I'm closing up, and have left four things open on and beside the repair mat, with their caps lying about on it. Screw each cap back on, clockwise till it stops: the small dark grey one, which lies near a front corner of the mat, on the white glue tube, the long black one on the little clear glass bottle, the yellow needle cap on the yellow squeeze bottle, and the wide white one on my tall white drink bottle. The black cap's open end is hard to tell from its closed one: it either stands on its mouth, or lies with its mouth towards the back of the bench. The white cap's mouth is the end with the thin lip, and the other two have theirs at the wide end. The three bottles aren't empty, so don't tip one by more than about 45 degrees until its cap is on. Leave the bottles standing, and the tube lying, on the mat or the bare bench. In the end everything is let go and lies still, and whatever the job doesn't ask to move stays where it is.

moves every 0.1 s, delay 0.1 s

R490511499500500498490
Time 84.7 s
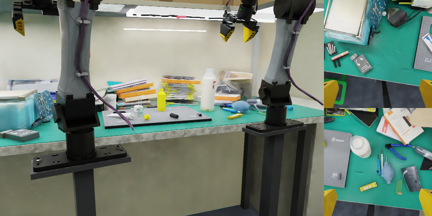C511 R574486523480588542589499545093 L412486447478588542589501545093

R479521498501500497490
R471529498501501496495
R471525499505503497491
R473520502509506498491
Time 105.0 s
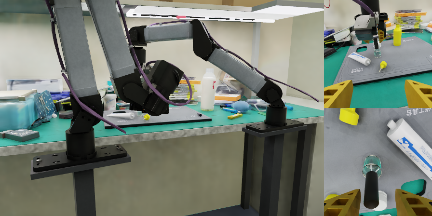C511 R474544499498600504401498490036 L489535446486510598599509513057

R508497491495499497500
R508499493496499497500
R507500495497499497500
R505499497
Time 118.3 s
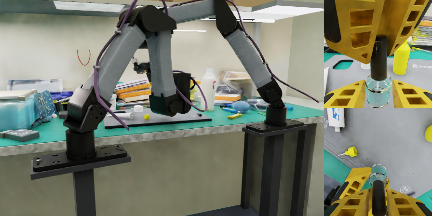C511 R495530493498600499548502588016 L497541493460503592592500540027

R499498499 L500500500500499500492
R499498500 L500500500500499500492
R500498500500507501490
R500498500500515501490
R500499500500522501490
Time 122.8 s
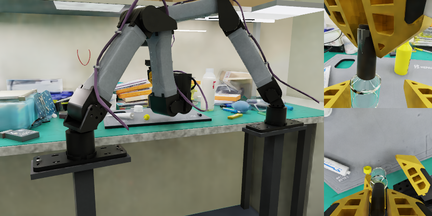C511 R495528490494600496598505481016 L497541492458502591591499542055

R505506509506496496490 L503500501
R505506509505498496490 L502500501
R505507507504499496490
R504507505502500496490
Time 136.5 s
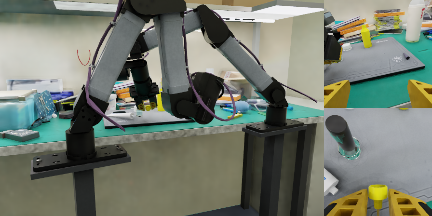C511 R487548484510583555598482509020 L520542458489508599599512510064

R512490518504476480500
R511490518504476480500
R511490517504476480500
R510491518504476479500
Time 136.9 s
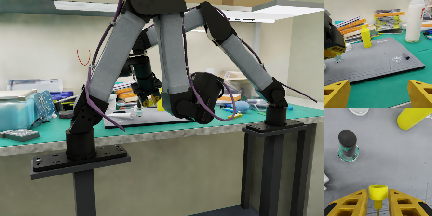C511 R489544488510581557589467531020 L520542458489508599599512510064

R510491518504476480500
R509491518504477480500
R509491518504477480500
R506491518504477480500
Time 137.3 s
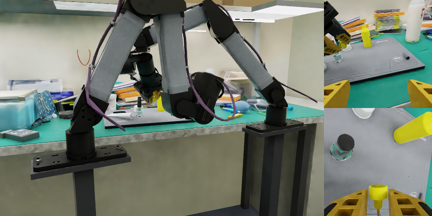C511 R491541492511580560573453550020 L520542458489508599599512510064

R506492518504478480500
R506493518504478480500
R506493518504478479500
R506492518504478479500
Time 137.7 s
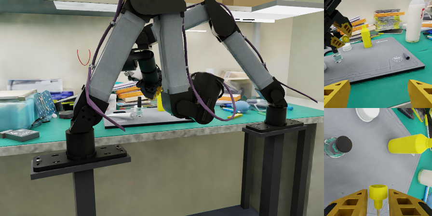C511 R492538496511578562551442564020 L520542458489508599599512510064

R505491518504478480500
R505492519504479480500
R504492519504479480500
R503493519504480480500
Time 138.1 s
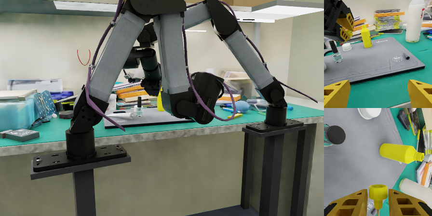C511 R494535500512575565524435572020 L520542458489508599599512510064

R502493518504480480500
R502493518504480480500
R502493518504480480500
R502493519504480480500
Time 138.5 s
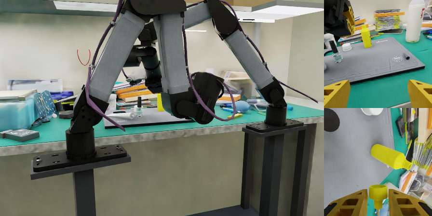C511 R495532504514573567496433574020 L520542458489508599599512510064

R501493519504480479500
R501493519504481479500
R501494519503481479500
R500493519503482479500
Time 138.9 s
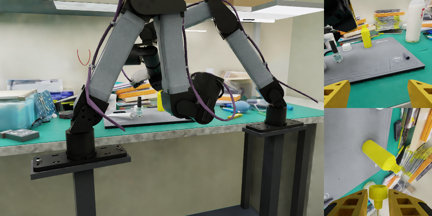C511 R496530508515570570469437571020 L520542458489508599599512510064

R500493519503482479500
R500492519504482479500
R498492519504482479500
R498492519503483479500
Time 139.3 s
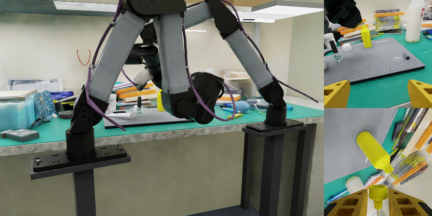C511 R497528512517567572444447563020 L520542458489508599599512510064

R499492519503483479500
R498492520503483479500
R497492520503483479500
R497493520503484479500
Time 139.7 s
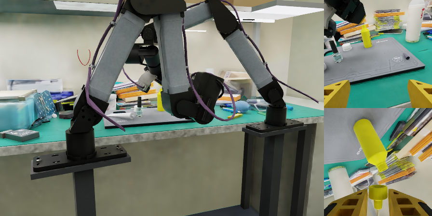C511 R498527516519564574423462552019 L520542458489508599599512510064

R497493520503484478500
R496495519503485479500
R495496518503486480500
R495498516503489484500
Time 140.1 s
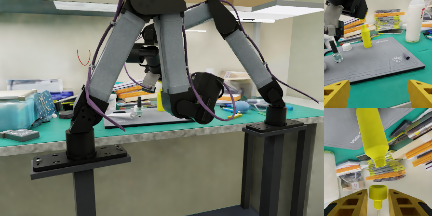C511 R498526520521561576410481539019 L520542458489508599599512510064

R494501514503491486500
R494504514503492487500
R494507513503492487500
R494509513503493489500
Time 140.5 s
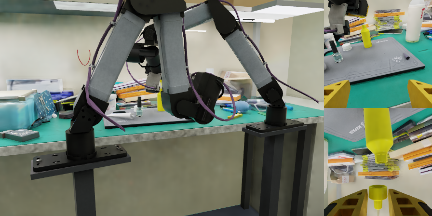C511 R498525522521559578405495530019 L520542458489508599599512510065

R494510511503496492500
R495511509503498494500
R496511507503499496500
R496512506503500497500
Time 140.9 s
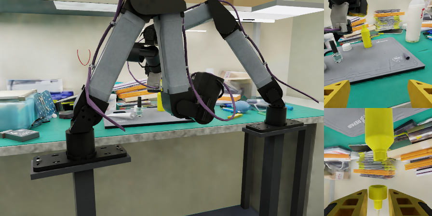C511 R498524524521558579403500525019 L520542458489508599599512510065

R496512506504500498500
R497512506504501498500
R497512505503501497500
R499514503501500497500
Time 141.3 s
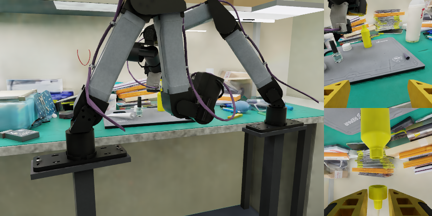C511 R497524525520556581403499525019 L520542458489508599599512510065

R500511502
R500504501
hold
hold
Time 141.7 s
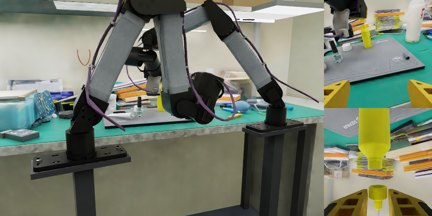C511 R497527525521555581403501525019 L520542458489508599599512510065

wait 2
R502503499
R502505499500500499500
R502507499
R501506499
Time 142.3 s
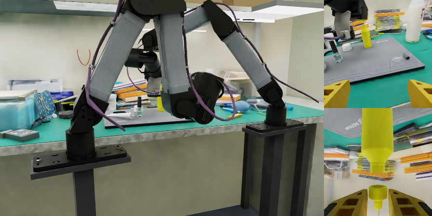C511 R497529525522555581403502525019 L520542458489508599599512510065

R500507499
R500506499502500501500
R499506499
R499506499
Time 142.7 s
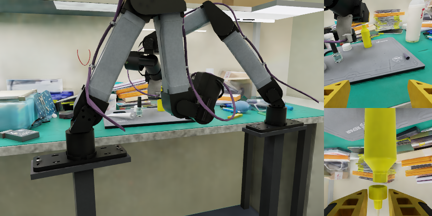C511 R498531525522554581403503525020 L520542458489508599599512510065

R498505499
R498506499
R498507498
R498507498
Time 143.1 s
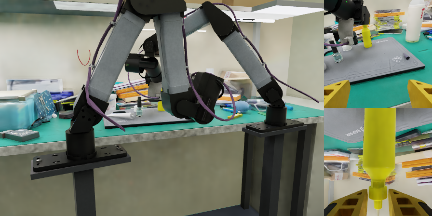C511 R498533525522554581403502525020 L520542458489508599599512510065

R498506498
R498505498
R498505498
R498505498
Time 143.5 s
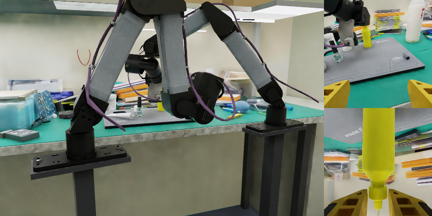C511 R498533526522553582403501525020 L520542458489508599599512510065

R498505497
R498505497
R499505498
R499505499
R499505498
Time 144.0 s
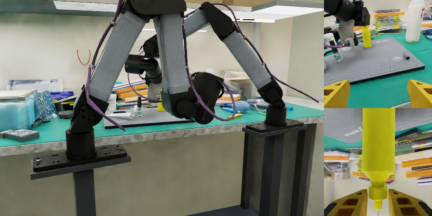C511 R498533526522552582403501525020 L520542458489508599599512510065

R500505498
R500504498
R499504498
R500504498
R500504498
R499504498
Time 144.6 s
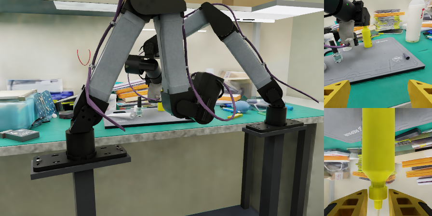C511 R498533526522552583403501525020 L520542458489508599599512510065

R500504498
R500504498
R500504499
R500503499
R500503499498500499522
R500503499498500499522
R501499500500500499514
R501486503503501501500
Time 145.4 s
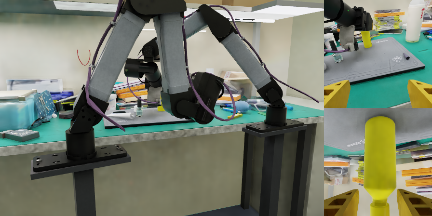C511 R498539525523556580403504525040 L520542458489508599599512510065

R501481504505501501500
R501481503505501501500
R501482504504500501500
R500482504504500502500
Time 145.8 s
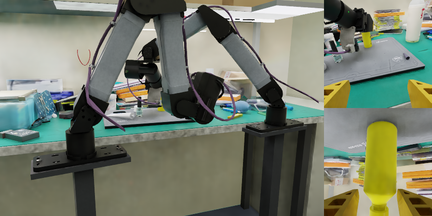C511 R498539524524556579403505525041 L520542458489508599599512510065

R499484503504500502500
R499485502503500502500
R499485501495500504500
R499487500487500506500
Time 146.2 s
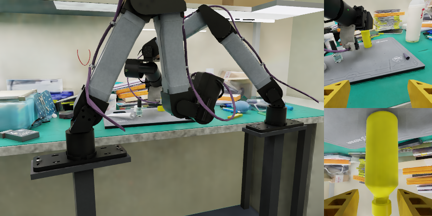C511 R498536525524554581403504526041 L520542458489508599599512510065

R498494498480499507500
R500503498475499507500
R502511496472498506500
R500515493471497505500
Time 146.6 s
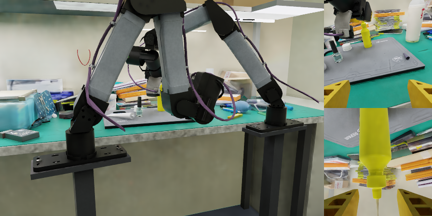C511 R498531526519565573404499526041 L520542458489508599599512510065

R498514490470497506500
R497512489470496507500
R496513489469496507500
R498515488469496507500
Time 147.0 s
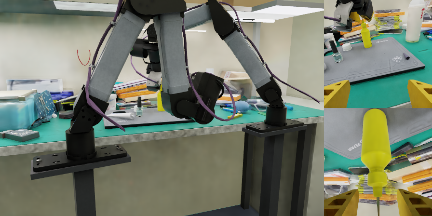C511 R498531527514581557404498527041 L520542458489508599599512510065

R496515487469496507500
R496518485468495507500
R495521484468495506500
R495526484467495505500
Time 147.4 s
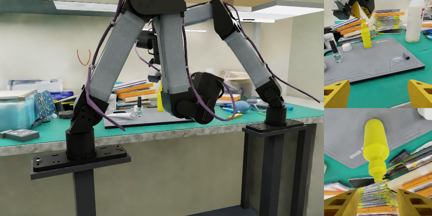C511 R498528527505592538404495526041 L520542458489508599599512510065

R495530484466494504500
R495534483465494504500
R495534482471495502500
R495531482478496501500
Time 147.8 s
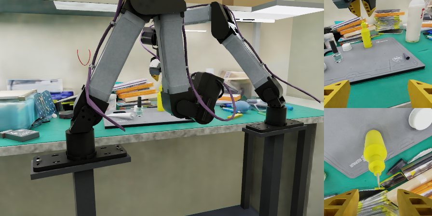C511 R498527528498598518404493526041 L520542458489508599599512510065

R494528482484496500500
R493527485487496499500
R493526487488497499500
R493526489489497499500
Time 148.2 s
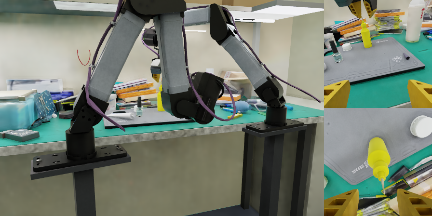C511 R499528526497599510403495525041 L520542458489508599599512510065

R494524490491498499500
R495516493493499500500
R497507495496499501500
R498503497
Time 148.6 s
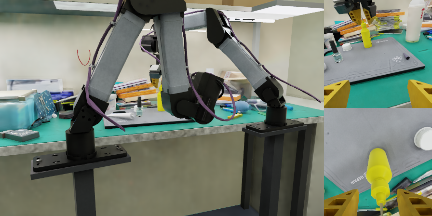C511 R498534524498600502403498524041 L520542458489508599599512510065

hold
hold
hold
hold
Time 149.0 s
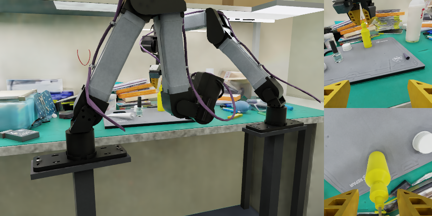C511 R497534524497600500403497523041 L520542458489508599599512510065

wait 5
R500499502
R498498502
R497497502
R497497502
R497497502
R497496502
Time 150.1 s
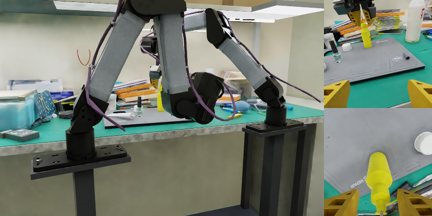C511 R497535523498600500403498523041 L520542458489508599599512510065

R497495502
R499496501501501500472
R501498499500501499472
R503500498500500498485
